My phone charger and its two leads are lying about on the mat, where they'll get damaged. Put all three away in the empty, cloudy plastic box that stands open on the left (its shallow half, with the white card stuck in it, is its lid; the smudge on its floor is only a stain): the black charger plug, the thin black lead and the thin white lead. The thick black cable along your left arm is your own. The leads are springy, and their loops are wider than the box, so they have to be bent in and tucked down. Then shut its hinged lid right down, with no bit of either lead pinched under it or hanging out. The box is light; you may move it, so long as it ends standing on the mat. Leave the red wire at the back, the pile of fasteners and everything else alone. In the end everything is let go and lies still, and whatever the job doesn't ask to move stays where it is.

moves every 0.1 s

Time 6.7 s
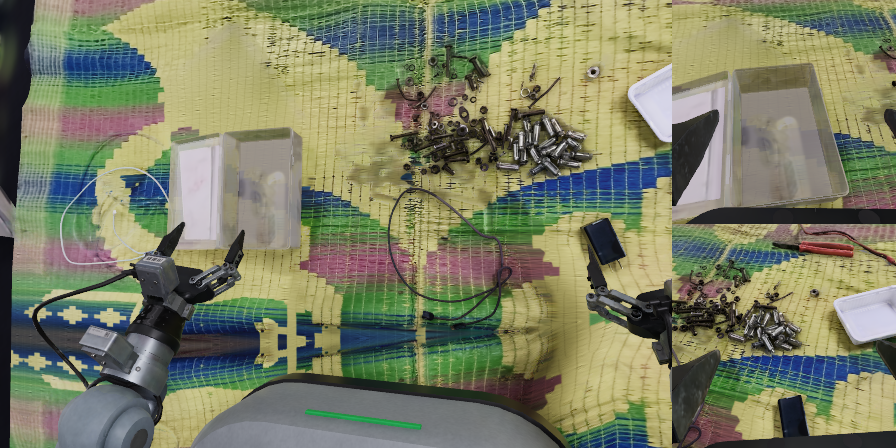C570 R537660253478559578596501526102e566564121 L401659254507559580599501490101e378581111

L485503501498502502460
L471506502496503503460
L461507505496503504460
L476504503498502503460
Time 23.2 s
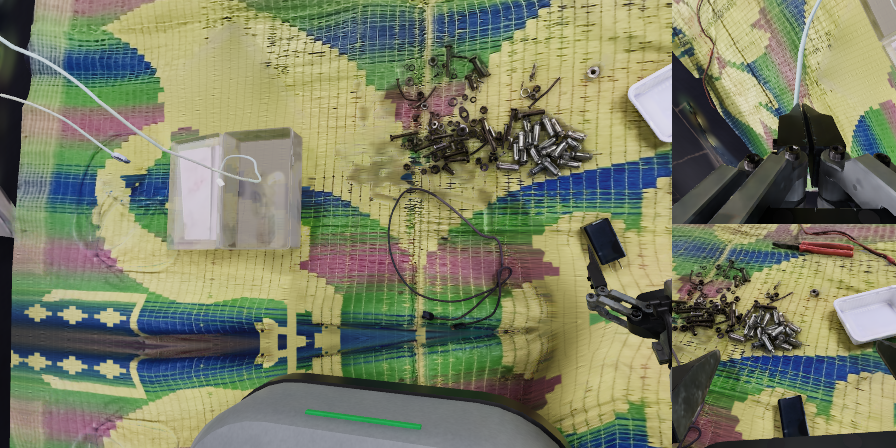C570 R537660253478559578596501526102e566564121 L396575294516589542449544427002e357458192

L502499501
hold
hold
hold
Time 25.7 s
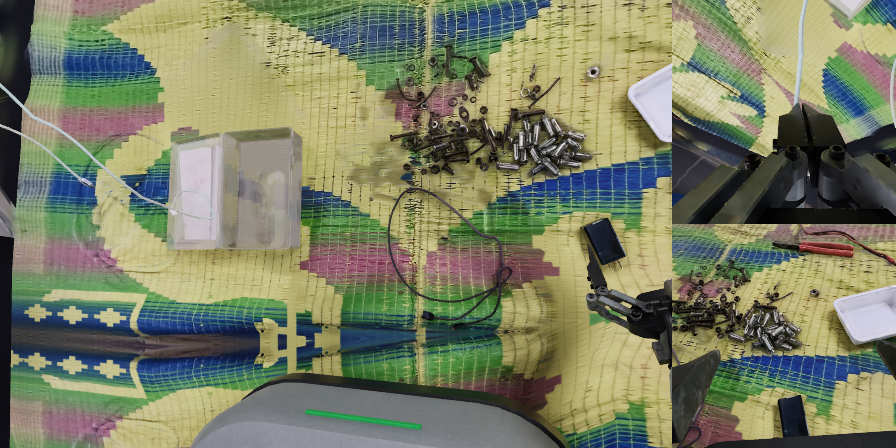C570 R537660253478559578596501526102e566564121 L380593286489592537423515438002e364458204

L514527505496494508499
L519533504495495508499
L512521504497497505499
L512521504496497506499
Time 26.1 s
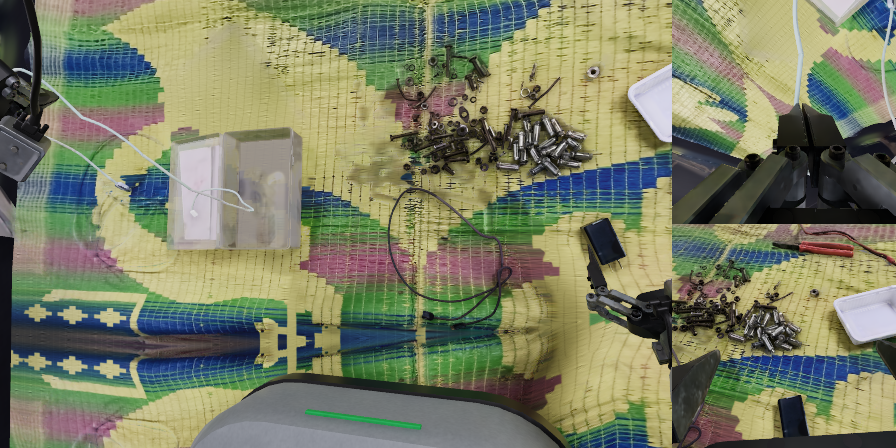C570 R537660253478559578596501526102e566564121 L386603288477592531426505433002e375461222

L514526506496494508499e519522544
L519532506496495508499e519531550
L514521504497497504499
L513521506498496504499
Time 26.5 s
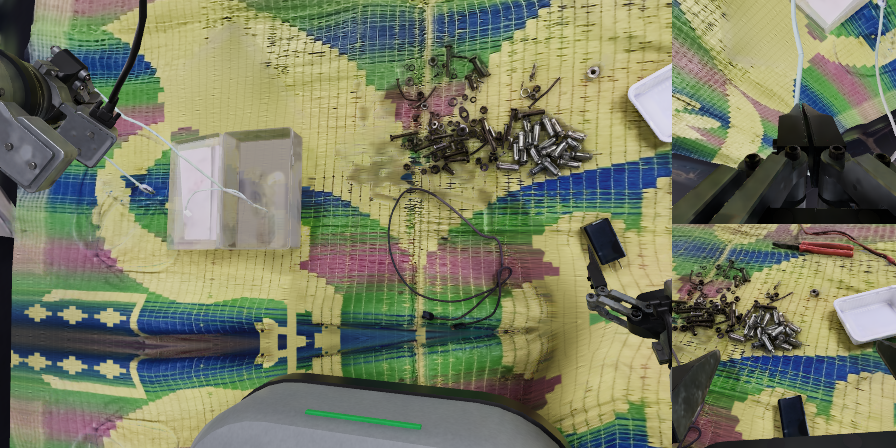C570 R537660253478559578596501526102e566564121 L391613290467591525431495428002e382470237

L513526509499494506499
L516529507499495505499e511535534
L514528510503494500499e493535526
L515531513506493496499
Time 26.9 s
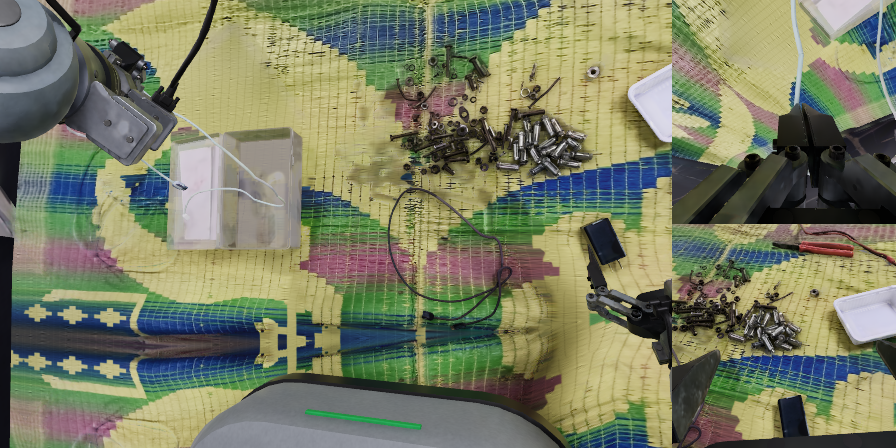C570 R537660253478559578596501526102e566564121 L397624294462589524438495422002e386482248

L508519507504496497499
L506517508506497495499
L507521515511495491499
L507528512510493489499
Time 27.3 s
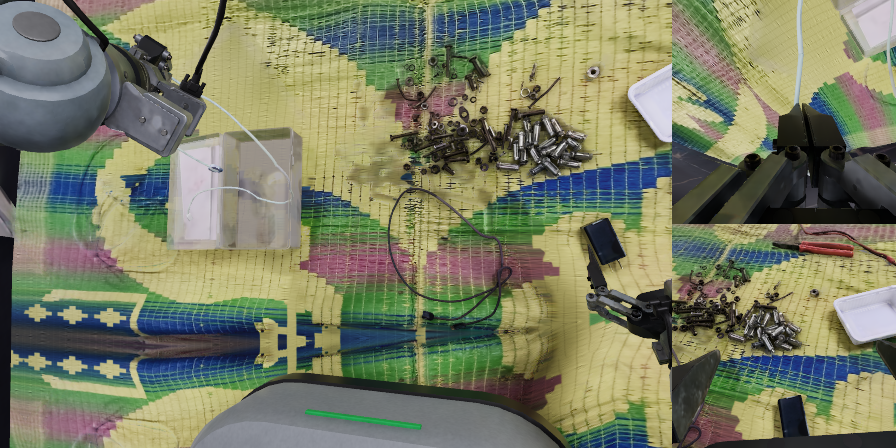C570 R537660253478559578596501526102e566564121 L401632300469589533443511418002e381491252

L508528511510493488499
L505529511509493489499
L501533508506493489499e485527505
L494534505503493491499
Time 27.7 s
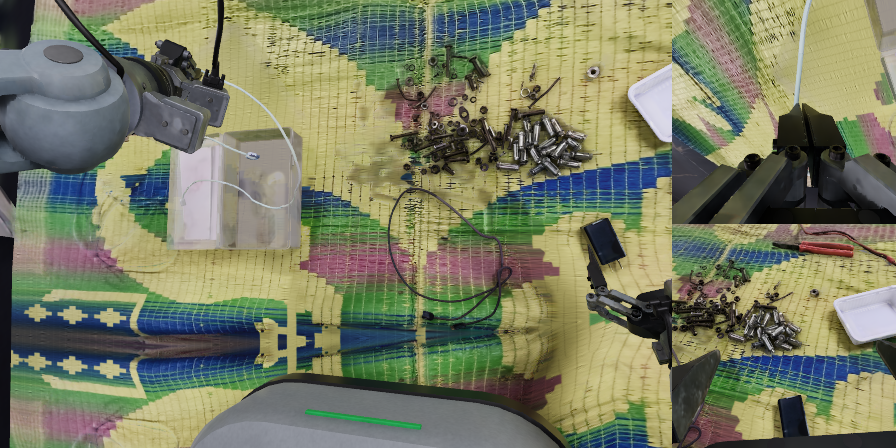C570 R537660253478559578596501526102e566564121 L404645304481589541455529416002e373503254

L486536501500493493499
L487532499500495494499e496518504
L486531499499495495499e502513505
L483532498498495496499
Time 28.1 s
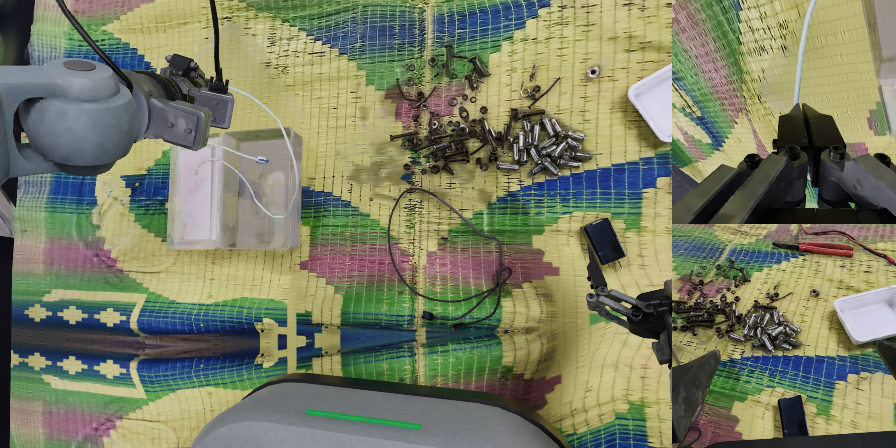C570 R537660253478559578596501526102e566564121 L400658305487591539464533413002e370511256

L480534498497494495499
L485524498498496497499
L486523499498496497499e504511504
L487529498497495495499e505515505
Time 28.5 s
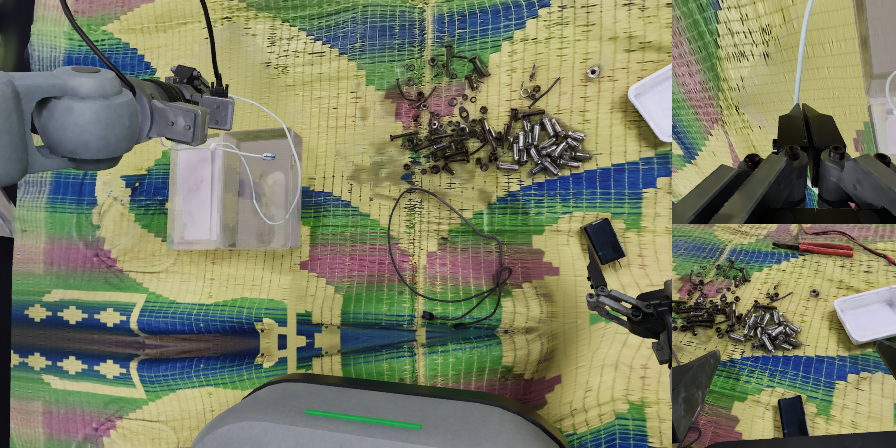C570 R537660253478559578596501526102e566564121 L395669304491593535472531409002e368518257

L479534498497495497499
L484523499498496498499
L483522498499495498499
L480526498500494497499
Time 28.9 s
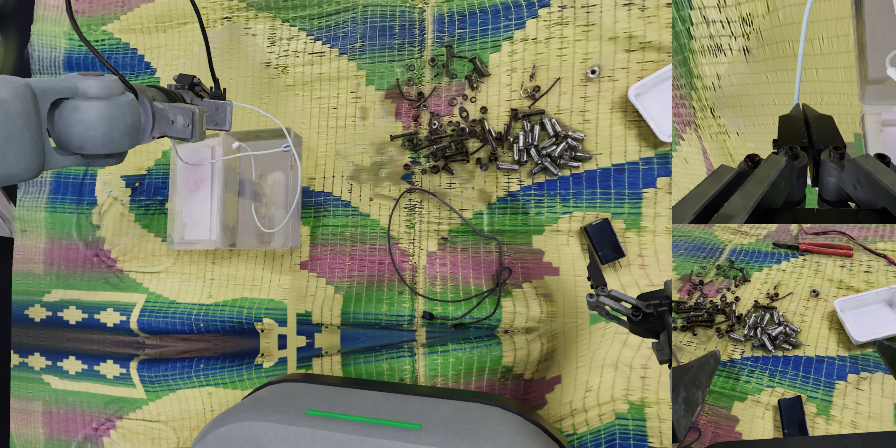C570 R537660253478559578596501526102e566564121 L389679304493594533479531407002e366525257

L479527495499494497499
L473519494502494499499
L467512495505493500499
L475508492502494501499
